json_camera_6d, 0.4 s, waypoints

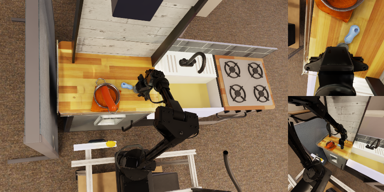R -14 -19 913, -35 31 88, -31 -93 21, 19. Camera 850, 34 -30 -89
{"arm": {"position": [-0.014, -0.019, 0.913], "rotation": [-0.883, 0.206, -0.421, -0.314, -0.927, 0.206], "gripper": 0.019}}

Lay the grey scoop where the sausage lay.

{"arm": {"position": [-0.038, -0.047, 0.889], "rotation": [-0.922, -0.286, -0.262, 0.175, -0.909, 0.379], "gripper": 0.043}}
